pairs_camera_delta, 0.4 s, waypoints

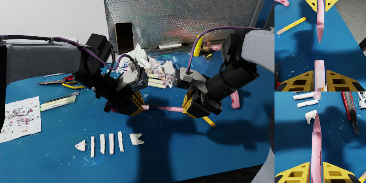R 131 46 588, -59 53 62, 13 -69 71, 11. L 8 41 602, 80 49 34, -9 66 -74, 11. Camera 579, 0 -73 -69

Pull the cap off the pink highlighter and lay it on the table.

R: position x=+29 y=+21 z=+6 rotation rx=+0.1 ry=-6.5 rz=+4.3 grip=-11 | L: position x=-48 y=+0 z=+12 rotation rx=+1.0 ry=-0.5 rz=+1.9 grip=-11
